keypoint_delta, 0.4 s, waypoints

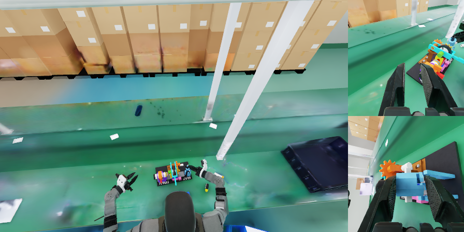R 108 1011 402, -74 37 56, 49 87 8, 36. L -249 895 310, 59 23 78, 80 0 -60, 20. Camera 1129, -1 75 66, 100 1 0

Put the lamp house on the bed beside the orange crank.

R501502499519534504484471498 L500500500496500503504500497
